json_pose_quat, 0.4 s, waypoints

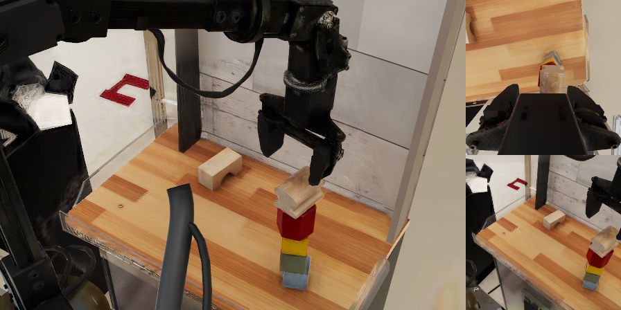R 260 -102 186, 1 2 -100, -19 -98 -2, 56. Camera -167 -293 585, 64 40 -65, 53 -85 0
{"arm": {"position": [0.260, -0.102, 0.186], "rotation": [0.009, -0.996, 0.093, -0.006], "gripper": 0.056}}

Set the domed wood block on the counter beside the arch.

{"arm": {"position": [0.257, -0.110, 0.167], "rotation": [0.005, -0.994, 0.108, -0.001]}}
